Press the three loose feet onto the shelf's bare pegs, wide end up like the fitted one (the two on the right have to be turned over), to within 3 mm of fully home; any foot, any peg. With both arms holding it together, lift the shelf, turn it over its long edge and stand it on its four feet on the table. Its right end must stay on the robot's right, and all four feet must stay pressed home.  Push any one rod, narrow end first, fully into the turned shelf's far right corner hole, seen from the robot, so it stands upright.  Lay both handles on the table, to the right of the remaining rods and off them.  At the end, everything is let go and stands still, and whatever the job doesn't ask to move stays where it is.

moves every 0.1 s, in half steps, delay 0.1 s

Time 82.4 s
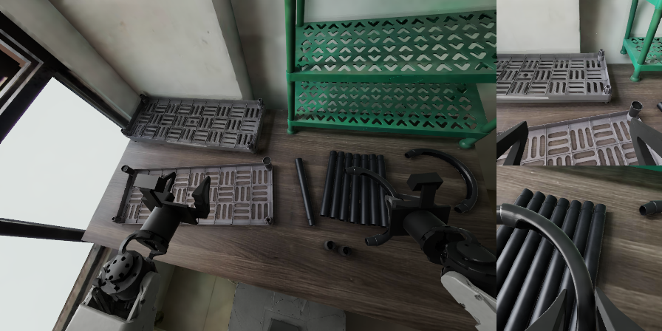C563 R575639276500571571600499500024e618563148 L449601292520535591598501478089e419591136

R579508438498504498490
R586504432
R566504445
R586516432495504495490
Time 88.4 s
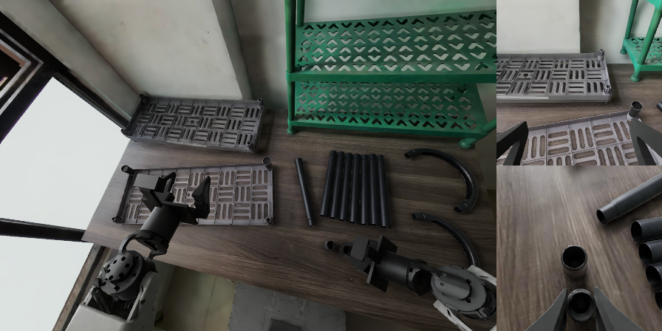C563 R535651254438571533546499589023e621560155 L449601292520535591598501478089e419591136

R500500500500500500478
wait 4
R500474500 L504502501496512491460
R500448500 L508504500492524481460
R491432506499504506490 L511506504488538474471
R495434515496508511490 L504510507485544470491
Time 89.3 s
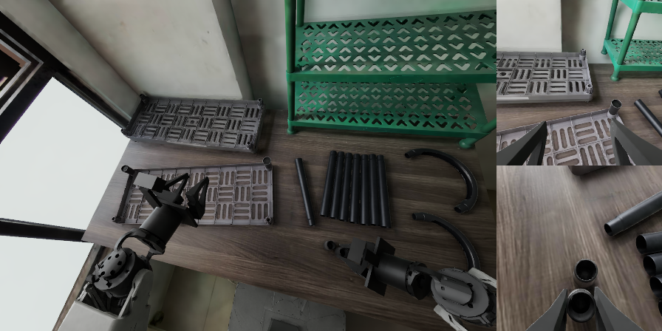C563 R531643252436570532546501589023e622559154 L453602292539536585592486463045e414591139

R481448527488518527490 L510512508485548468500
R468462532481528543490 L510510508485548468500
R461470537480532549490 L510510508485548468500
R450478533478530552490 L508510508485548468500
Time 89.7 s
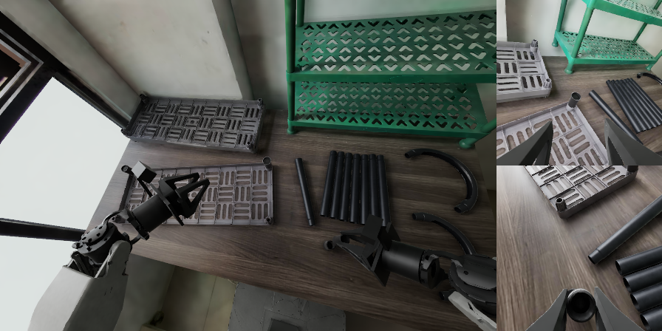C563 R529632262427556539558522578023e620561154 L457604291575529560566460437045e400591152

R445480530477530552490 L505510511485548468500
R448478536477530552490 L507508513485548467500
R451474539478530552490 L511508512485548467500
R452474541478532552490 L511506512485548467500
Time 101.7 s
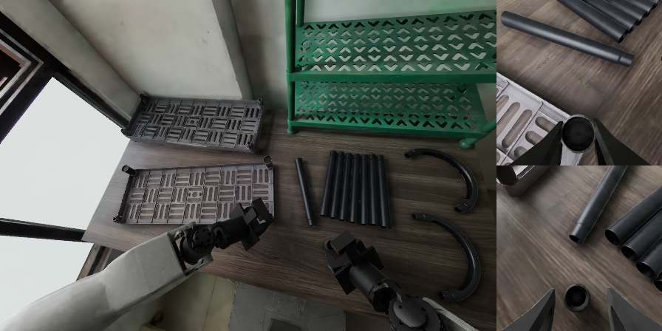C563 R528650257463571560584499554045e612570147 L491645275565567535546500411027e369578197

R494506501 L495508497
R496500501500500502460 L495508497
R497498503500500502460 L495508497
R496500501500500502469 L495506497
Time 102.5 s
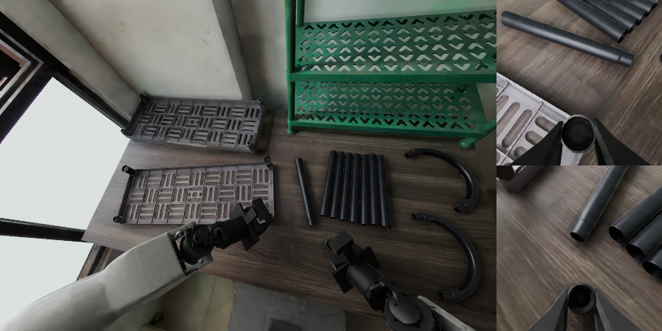C563 R527651257463571560584499553022e611571147 L491645275565567534546500411027e369578197

L498504498
L498504498
L498504498
L498504498
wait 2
L500496498
L500488498
L500484498
L502478498
L504478501
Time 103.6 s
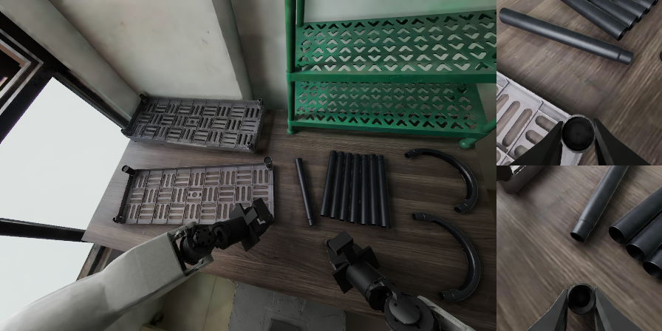C563 R527651257463571560584499554022e611571147 L490645274564569534546500411027e369578197

L505480503
L507482505
L507482505
L507482505
L507482505
L505486503
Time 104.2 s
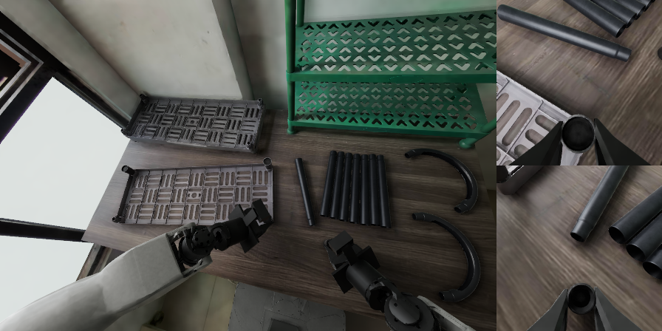C563 R527651257463571560584499554022e611571147 L490644273564570533546500411027e368577197

L505488503
L505492503
L505494503
L503494503
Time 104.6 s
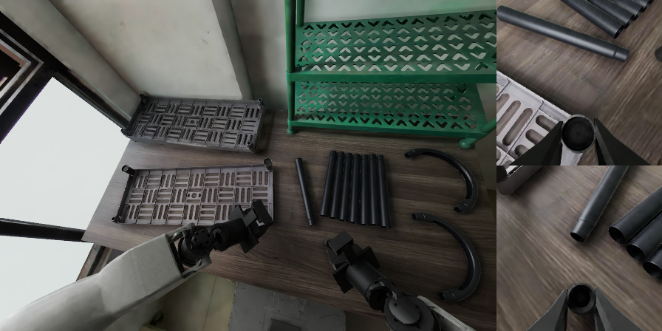C563 R527651257463571560584499554022e611571147 L490644273564569533546500411027e368577197

L503496503
L503498503
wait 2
L498484500
L498468500
L500456500
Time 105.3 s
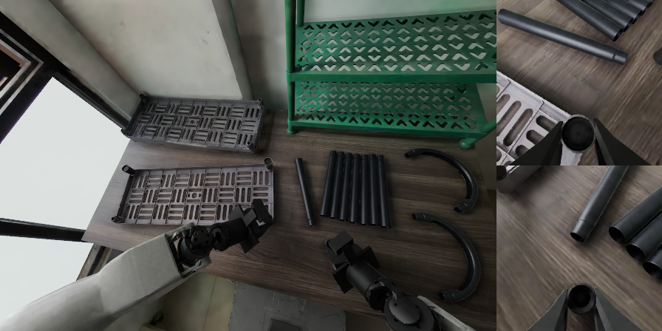C563 R527651257463571560584499554022e611571147 L491641273565569533546499411027e367577197

L498458500
L491462496
L482466492
L475472487
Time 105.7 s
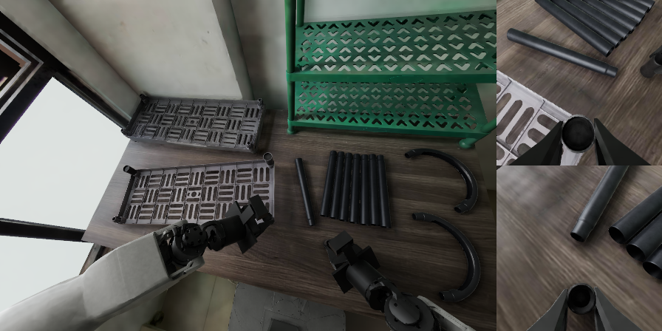C563 R527651257463571560584499554022e611571147 L490631272566567533546498411027e364574197

L470482484
L479494488
L489500496
L499514504
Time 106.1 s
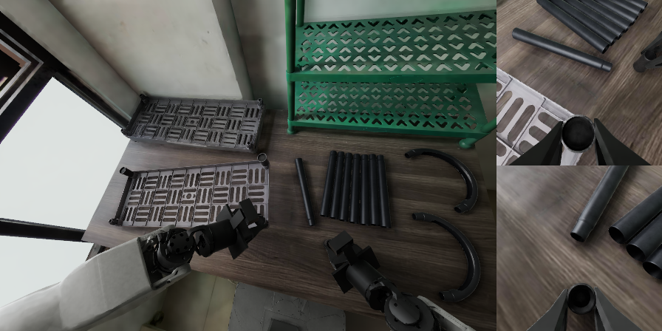C563 R527651257463571560584499554022e611571147 L487630269565569532546498411027e361572196

L504522509
L508524510
L511524512
L511518506
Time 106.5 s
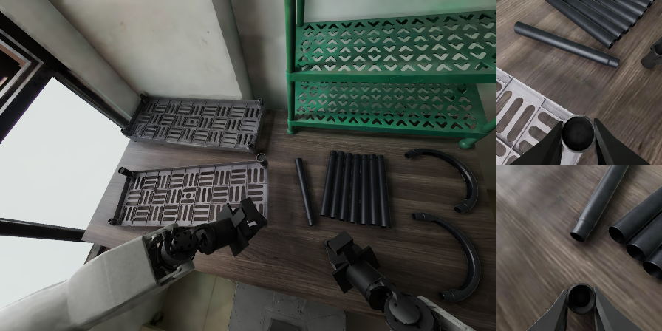C563 R527651257463571560584499554022e611571147 L486634272564569534547500412027e362573196

L509514504
L509510504
L507510505
L508506500
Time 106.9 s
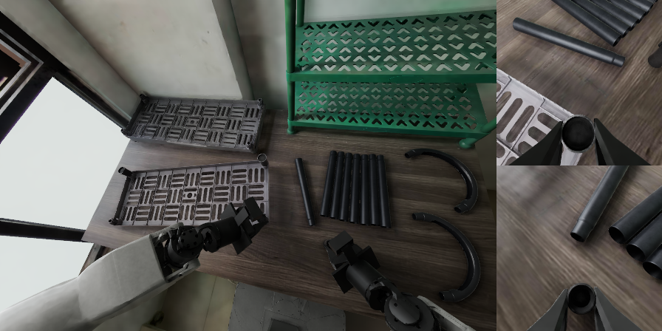C563 R527651257463571560584499554022e611571147 L487637273564569534547500412027e364574196

L506502499
hold
hold
hold
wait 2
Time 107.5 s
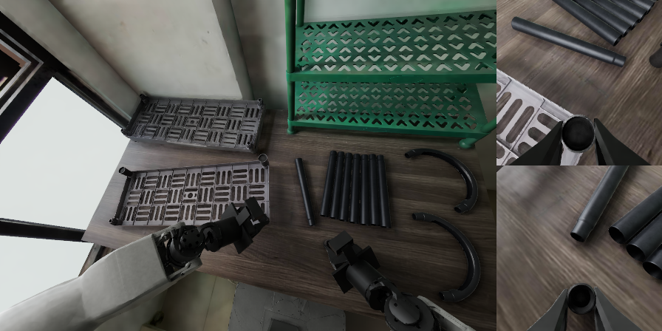C563 R527651257463571560584499554022e611571147 L488637273564569534547500412027e364575196

hold
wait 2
L505516503
L508532507
L509534504
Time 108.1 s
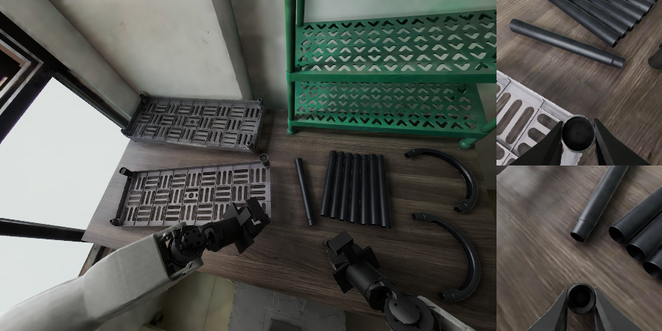C563 R527651257463571560584499554022e611571147 L489639273564569534546500411027e365575196

L505530503
L499524504
L501518504
L500518502
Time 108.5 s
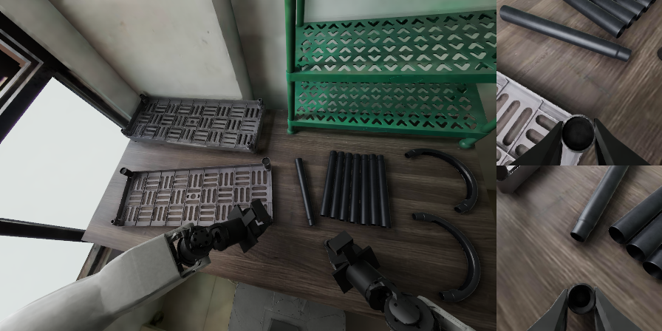C563 R527651257463571560584499554022e611571147 L489645273564569534547500412027e368577196

L500520500
L500516498
L495514495
L494512493
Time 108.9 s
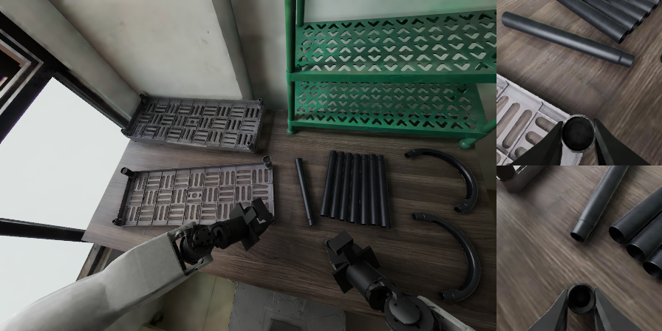C563 R527651257463571560584499554022e611571147 L491645275566567535546500411027e369578197

L492512493
L494512493
L494512493
L495510495
L495508497
L495508497
L495508497
L495506497
L496506499
L498506498
L498504498
L497506497
L497506497
L497506497
L497504497
L497504497
L497506497
L497508497
L498510498
L498508498
L498508498
L497508497
L495508497
L497508497
L497508497
L497508497
L497508497
L497508497
L497508497
L495508497
L497508497
L497508497
L497502497498500500521
L497496497498500500521
L495498497498500500518
L507482503
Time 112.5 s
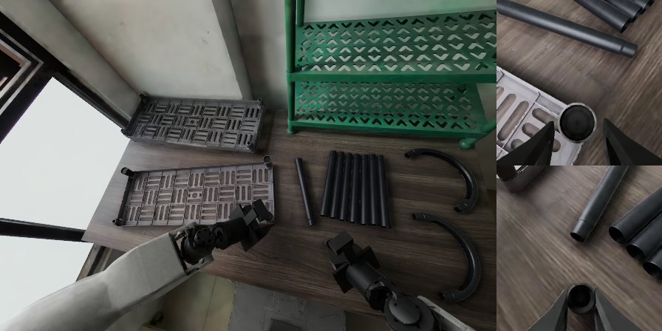C563 R527651257463571560584499554022e611570147 L489648273563570533547499412045e368578197

R500474500 L510450510505500495500
R500446500 L510426510505500495500
R487430507498502511490 L509404514504500491500
R492432518498506517490 L501398524504500491500
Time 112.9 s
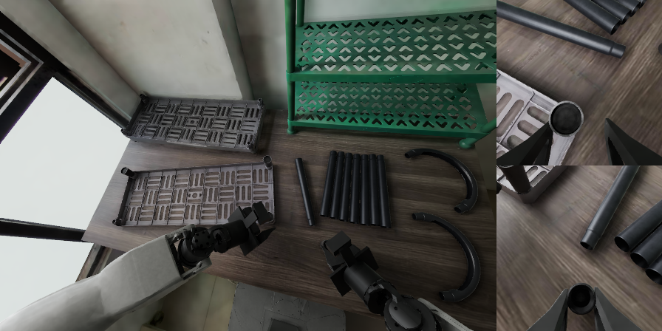C563 R524642257460570560584502554022e612570147 L490641272564570532546498411045e366576197

R481448527495512536490 L494414530492506473500
R469460527493518553490 L492432530480512455500
R463468535492522559490 L480446541475510450500
R455478530488520558490 L472450551475508452500e494492511
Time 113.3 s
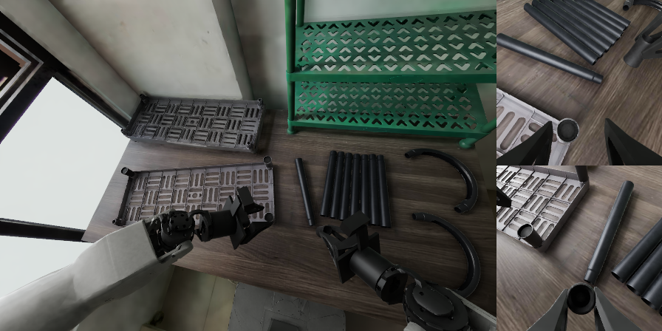C563 R522631266448557564585530543022e611571147 L488630274580557517537474411045e363572199

R451476531488518560490 L478444552476510448500e509504512
R454472534490520559490 L481444553476510446500
R459474540492522559490 L484448549474510446500
R458474540492520559490 L486446550476510446500
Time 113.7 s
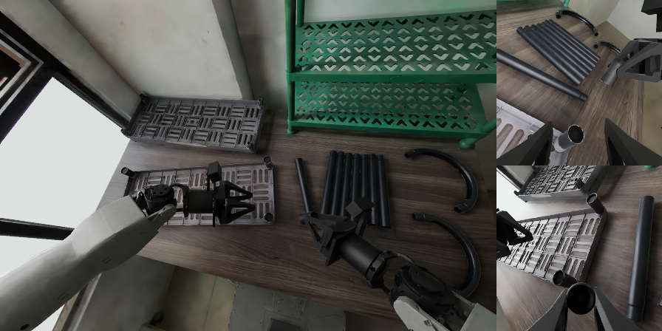C563 R512624274436534569566569528022e600580146 L481622282597523497512441420045e365574203

R455474536490520559490 L488446550478508447500
R455472536490520559490 L489446552479508449500
R455470538490520559490 L505452542485506460500
R455472538490520559490 L517462533490502472500
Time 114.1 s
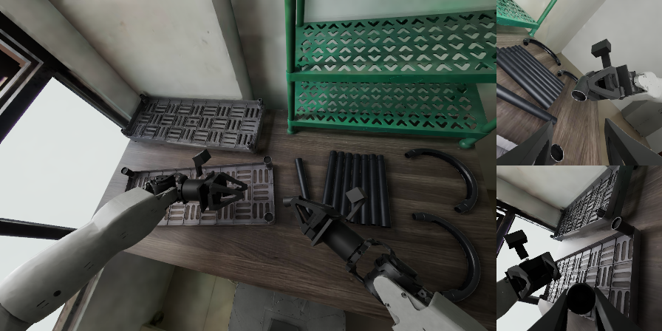C563 R505618282436514575539590517022e587587146 L478617288599495491490429431045e372578206

R459474536491520555490 L534466517499500484500
R460476533493518553490 L542472507504500491500
R468482523494514538490 L529478504505500497500
R479490517495510526490 L515478505505500497500
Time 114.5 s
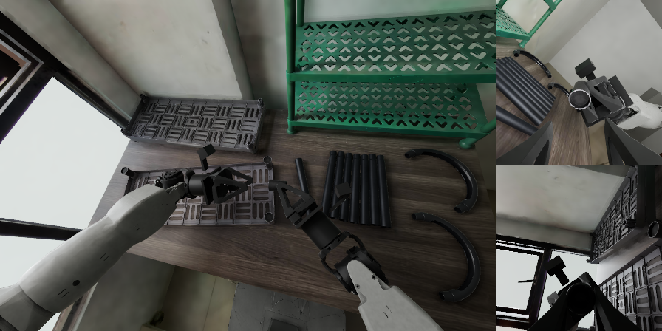C563 R498613289443496582508599510022e573594146 L483615289599489491485427433045e377580208

R489496506497504513490 L506478509507498496500e508506498
L504478509507498496500e506504499
R506504499 L504478507505498495500
R504504499 L505480505505500495500
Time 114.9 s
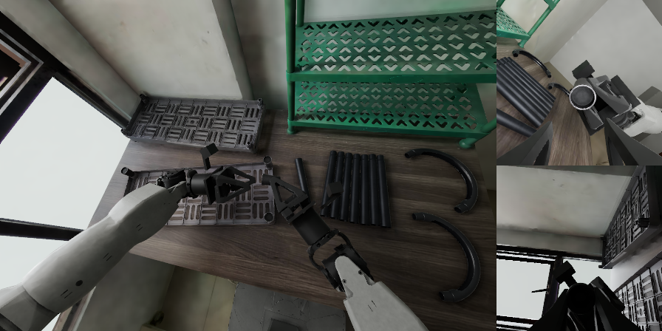C563 R496611290445494583502600509022e568596146 L484614290599489491485428433045e378581208

R503504497 L503484505
R502504498 L501490506
L502494502
hold
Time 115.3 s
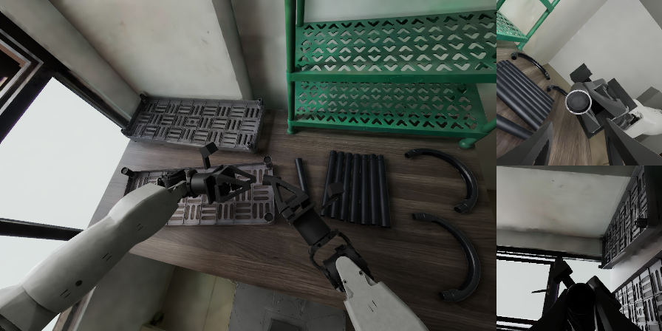C563 R496612290445494583502600509022e568596146 L484613290599488491485428432045e378581208

hold
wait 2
L515496503
L529492504
L535490503
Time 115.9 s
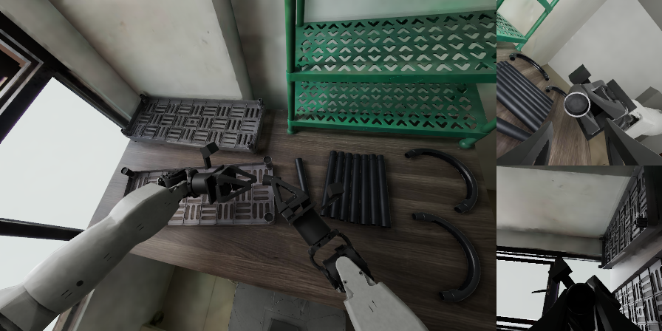C563 R496612290445494583502600509022e568596146 L487612290599487491484429431045e379582208

L531490501
L524498499
L521504495
L513504495
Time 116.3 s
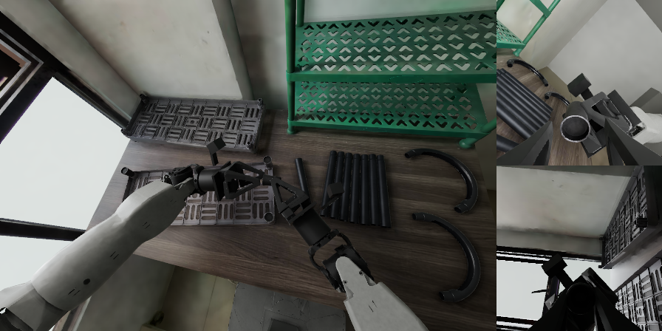C563 R496612290445494583502600509022e568596146 L491611290599487491484429431045e381583209

L506502499
hold
hold
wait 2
L506506499
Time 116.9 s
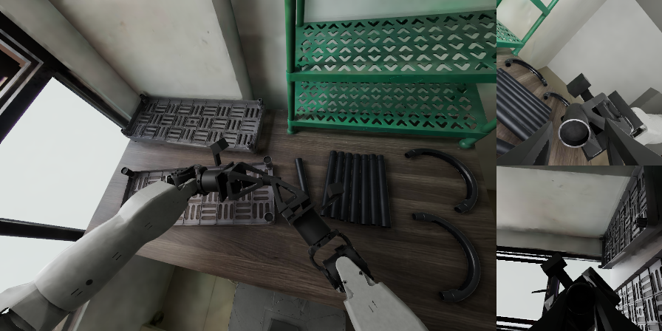C563 R496612290445494583502600509022e568596146 L492610290599487491484429431045e382583209

L513508495
L519508492
L521508491
L511504495
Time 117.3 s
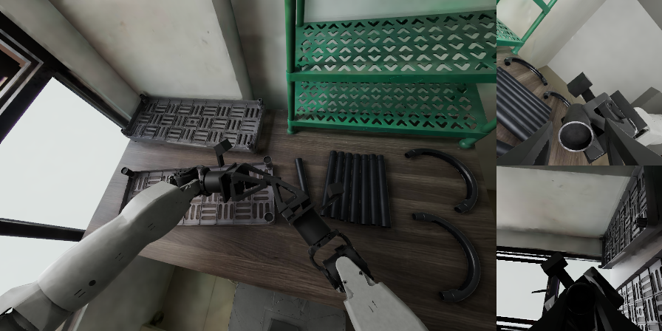C563 R496612290445494583502600509022e568596146 L495612289599487490484429431045e383584209

L504502499
L500502502500498500460
L498502502500498500460
L498502500500500500469
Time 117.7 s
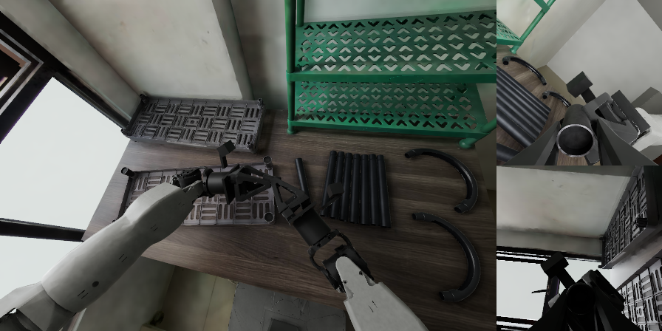C563 R496611290445493583501600509022e568596146 L495612289599487490484429432026e384584209

L500502500500500500475
L500502500500500500475
L498500500500500500475
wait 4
R502500500500500500525
R500500500500500500525
R500500500500500500522
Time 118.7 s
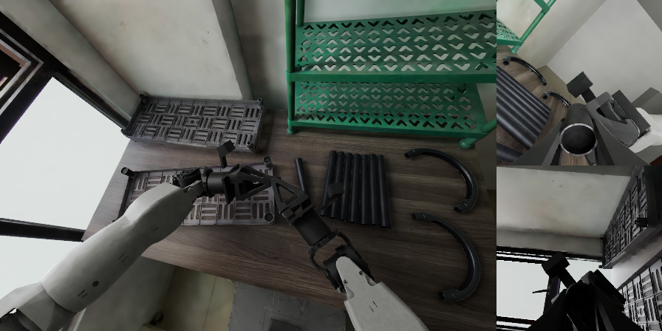C563 R496612290445495584502600507041e568596146 L495612289599487490484429431026e384584209

R500494500502500502505
hold
hold
hold
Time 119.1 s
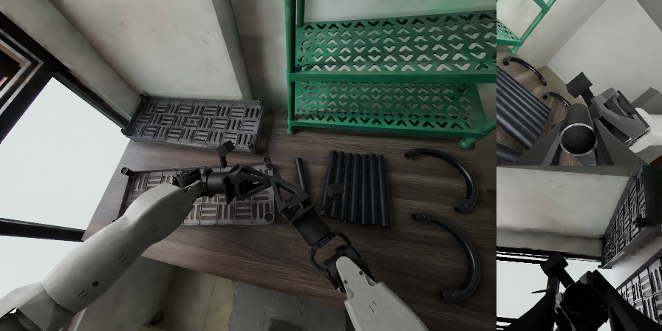C563 R497612290445494583502600508045e570595145 L495612289599487490484429431026e383584209

R523500495 L480500504
R547500490 L459500509
R556502494503496493500 L427508502505502513490
R547504500506492489500 L403514497511504524490
R525498513515480474500 L381516491517508533490
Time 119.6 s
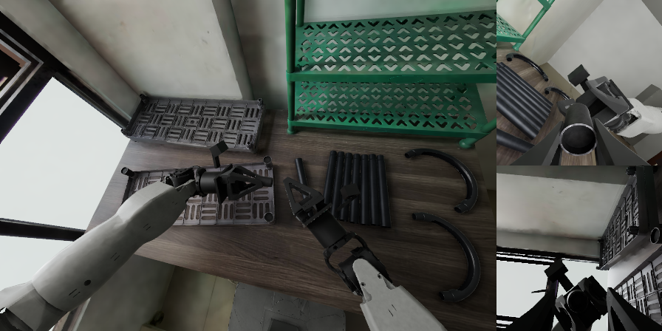C563 R505613288442495581507599511045e576593146 L482614288599497487489431428026e375579209

R512494516512484479500 L413512494511506524490
R514488528516480472500 L412510489512508526490
R508492519512488481500 L438508489510506518490
R505496521516480472500 L420510481514508526490
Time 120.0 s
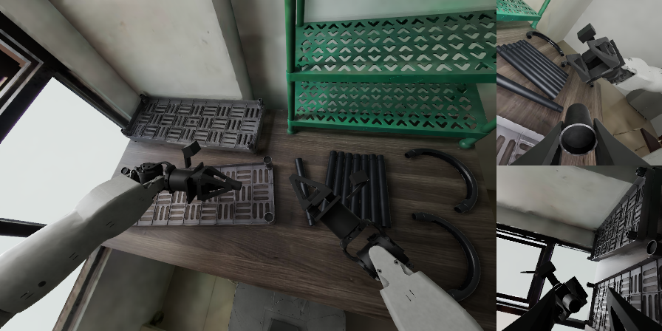C563 R506612291432497573519596522045e582591152 L469614288598512484495436423026e364570209

R506494519512486481500 L433510486511506520490e458464487
R509496525516480472500 L408516483512508528490e446450485
R511492522512488481500 L432508490508506519490
R508490529516480472500 L417510483511508524490
